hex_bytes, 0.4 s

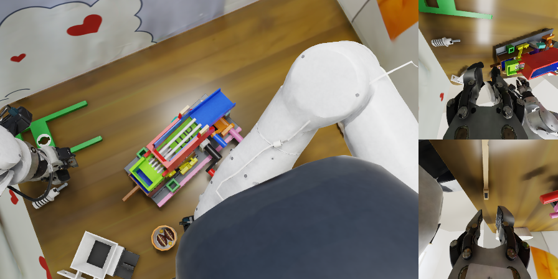R 79 957 29, 21 98 5, -22 -1 98, 31. L -298 829 127, 21 97 12, 83 -24 51, 16. Camera 1030, 0 98 21, 100 0 0

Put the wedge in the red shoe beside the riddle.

83E7BC89680A7BC846BE7800800800800800800DD8
